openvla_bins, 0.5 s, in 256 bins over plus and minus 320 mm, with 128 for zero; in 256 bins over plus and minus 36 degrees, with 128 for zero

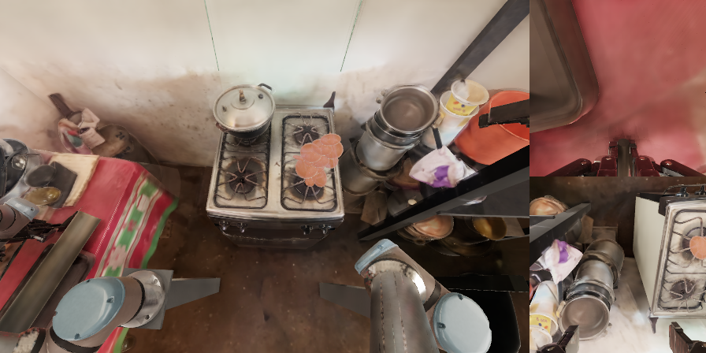R 470 -108 414, 2 -6 100, -100 -2 2, 87. L -835 207 852, 22 12 97, -84 -48 25, 14. Camera 861, -2 -43 -90

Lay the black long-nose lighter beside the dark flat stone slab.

128 128 128 128 128 128 254 127 113 96 128 128 128 214
